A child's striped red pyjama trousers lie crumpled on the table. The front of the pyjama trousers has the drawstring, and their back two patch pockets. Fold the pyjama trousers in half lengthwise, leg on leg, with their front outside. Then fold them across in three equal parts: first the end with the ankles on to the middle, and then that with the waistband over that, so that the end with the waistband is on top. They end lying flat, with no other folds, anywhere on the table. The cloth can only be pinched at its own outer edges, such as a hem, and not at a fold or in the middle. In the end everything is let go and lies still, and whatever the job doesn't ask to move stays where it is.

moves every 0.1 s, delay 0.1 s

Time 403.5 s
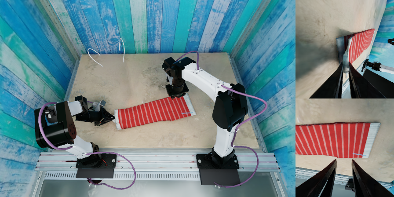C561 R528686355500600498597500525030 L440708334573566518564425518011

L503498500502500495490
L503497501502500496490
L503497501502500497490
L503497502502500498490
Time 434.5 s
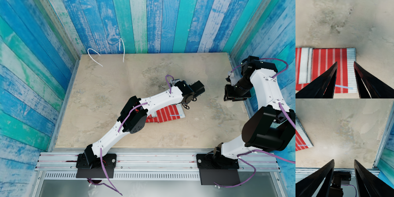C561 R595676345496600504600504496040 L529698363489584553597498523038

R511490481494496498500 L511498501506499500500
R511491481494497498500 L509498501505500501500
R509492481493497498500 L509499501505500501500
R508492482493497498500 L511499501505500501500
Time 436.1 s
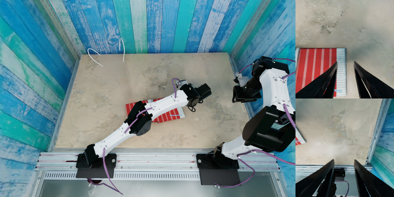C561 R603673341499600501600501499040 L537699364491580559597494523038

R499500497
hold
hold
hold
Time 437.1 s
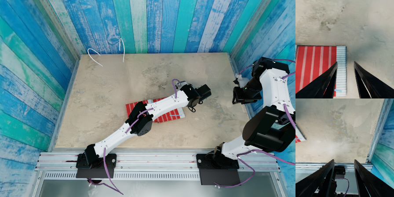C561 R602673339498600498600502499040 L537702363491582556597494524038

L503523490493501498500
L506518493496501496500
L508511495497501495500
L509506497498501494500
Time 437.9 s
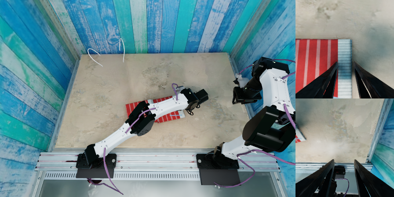C561 R602673339498600498600502499040 L536711361488585552597498525038

L507504496498501495500
L507504496497501495500
L506504495497501496500
L506504495497501496500
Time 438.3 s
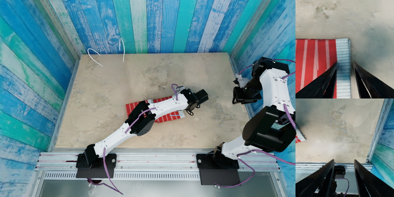C561 R602673339498600498600502499040 L536712361489584553597497525038

L505504495497501496500
L505504495497501496500
L505504495496501497500
L504504495496501498500
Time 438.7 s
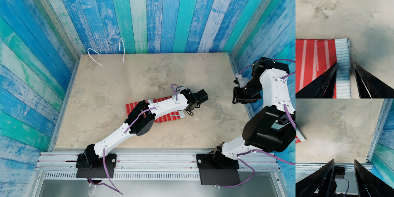C561 R602673340498600498600502499040 L537712361490584553597496525038

L504504495497501498500
L504503495497501498500
L503503496497501498500
L501503496497501499500
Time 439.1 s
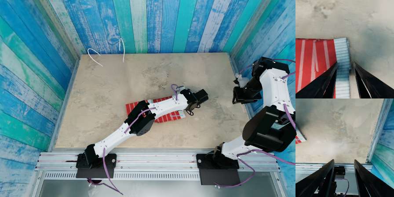C561 R602673340498600499600502499040 L538711361492584553597494525038

L499503496
L497503497
L497503498
L497503498
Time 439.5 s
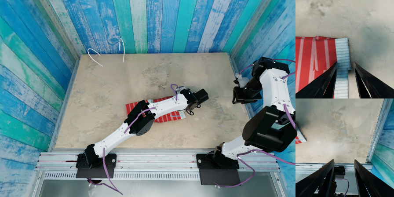C561 R602673340498600499600502499040 L538711360494585552597492524038

L498503499
L498503499
L498503499
L498503499
L498503499
L498503499
L498503499
L498503499
L498503499
L498503499499500502462
L498503499499500502462
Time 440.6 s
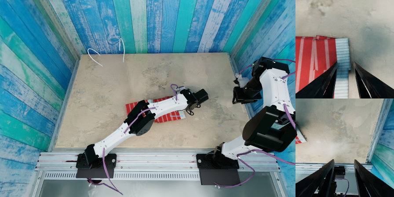C561 R602673340498600499600502499040 L539712360495586551597492524027

L496503500500500503484
L495502502502500503489
L495502502502500503489
L495502502501500503489
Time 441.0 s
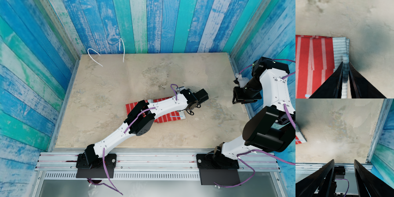C561 R602673340498600499600502499040 L539712360496587550597491524012

L496502502501500503490
L496502502501499503490
L496502502501500503490
L496502502
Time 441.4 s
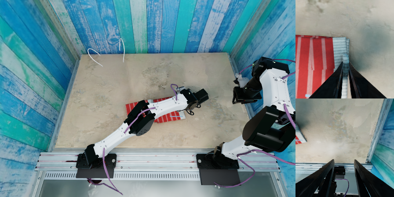C561 R602673340498600499600502499040 L539712360495587550597491524012

L496502502
L497502502
L498502501
hold
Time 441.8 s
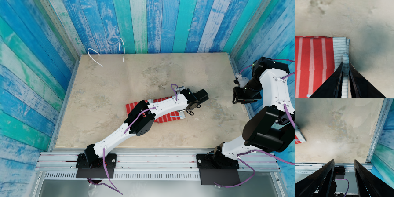C561 R602673340498600499600502499040 L538712360494586551597493524012

hold
hold
hold
L500492500
L500483500500500499490
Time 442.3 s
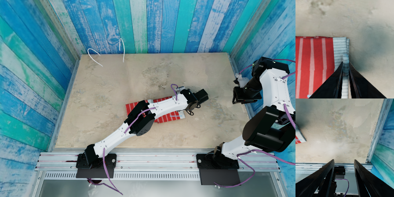C561 R602673340498600499600501499040 L538712360493586551597493524012

L500474500
L502465500501500497490
L504466502502500495490
L506469503502500494490
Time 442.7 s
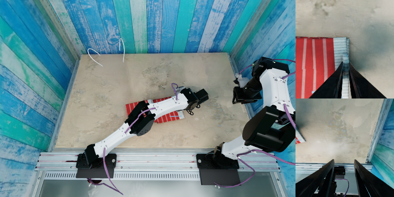C561 R602673340498600499600501499040 L536711359490586549597497524012

L507472503502500494490
L507472503502500493490
L508472504503500493490
L508474504503500493490
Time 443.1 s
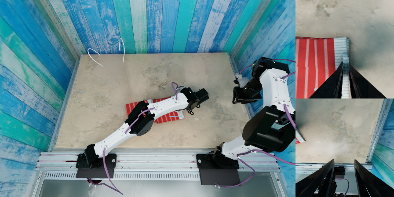C561 R602673340498600499600501499040 L536710359490587549597498524012

L508474504503500493490
L508475504503500493490
L508475504503500494490
L507477504503500494490
L505484503502500496490
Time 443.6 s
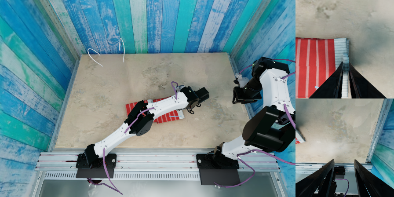C561 R602673340498600499600501499040 L537706359492586550597495524012

L502494501
L501502501
L500505500
L499506500
